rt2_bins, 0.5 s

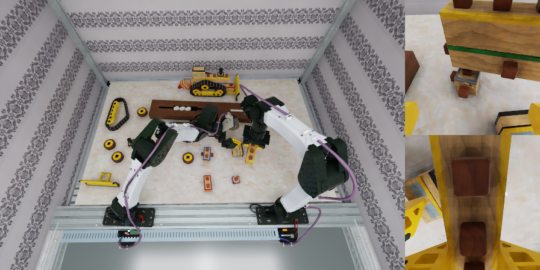R 262 -204 112, -4 -4 -100, -30 -95 5, 31. L 348 -159 62, -5 -94 -33, -100 6 0, 92. Camera -102 2 848, 49 1 -87, -1 -100 -1

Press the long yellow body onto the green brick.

0 128 128 128 128 128 128 255 128 128 128 128 128 128 1
